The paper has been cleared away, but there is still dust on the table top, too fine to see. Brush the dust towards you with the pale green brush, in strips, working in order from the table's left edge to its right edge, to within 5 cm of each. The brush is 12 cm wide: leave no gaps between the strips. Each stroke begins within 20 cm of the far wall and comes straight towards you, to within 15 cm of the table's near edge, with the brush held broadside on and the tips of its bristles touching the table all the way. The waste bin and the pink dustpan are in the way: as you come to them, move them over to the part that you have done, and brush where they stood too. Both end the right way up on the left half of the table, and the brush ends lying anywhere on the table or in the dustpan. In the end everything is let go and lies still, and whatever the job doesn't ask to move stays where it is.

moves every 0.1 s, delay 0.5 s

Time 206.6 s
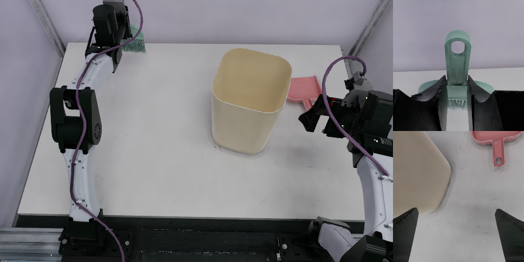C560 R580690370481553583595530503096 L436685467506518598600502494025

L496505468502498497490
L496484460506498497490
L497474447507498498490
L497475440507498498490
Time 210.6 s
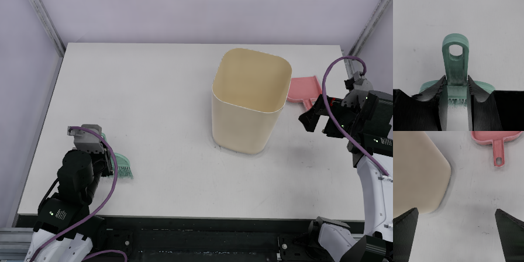C560 R580690370481553583595530503096 L431696353504534594600500496024

L527473595511502498490
L531465607515502496490
L533452613519503495490
L534442614522504495490
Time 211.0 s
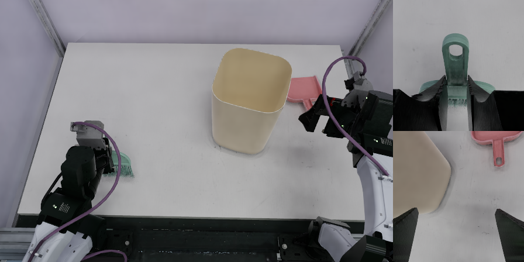C560 R580690370481553583595530503096 L432699357502538592600501497024

L534436612523504495490
L533440608520504496490
L532446603516504497490
L531451600513504498490
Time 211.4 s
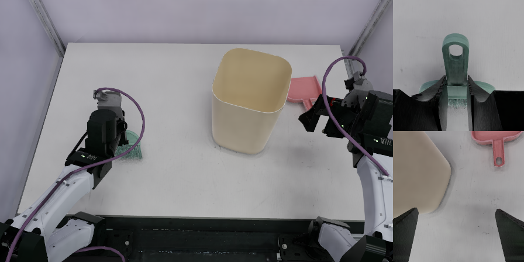C560 R580690370481553583595530503096 L438705381498547588600504500024

L530458599510504499490
L529467597507503500490
L523481585503503502490
L517493573500503503490
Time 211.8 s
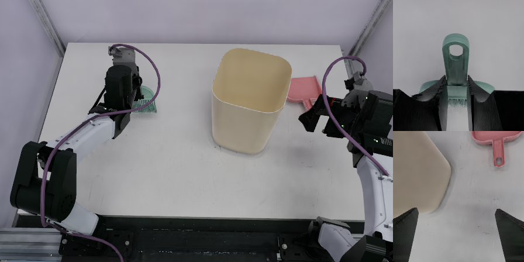C560 R580690370481553583595530503096 L448694415500534594600500500024

L509506551497503504490
L505511538497504504490
L503517517496504503490
L504517506498504503490
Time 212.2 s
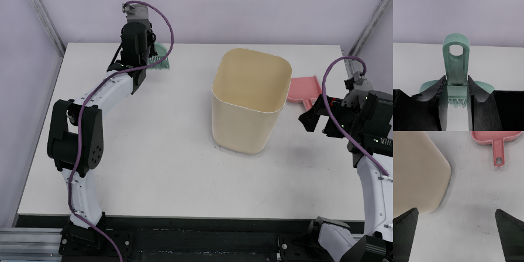C560 R580690370481553583595530503096 L457682449501521598600496499024

L505518497499504502490
L506518494501504502490
L506518486501504502490
L506509480502504501490
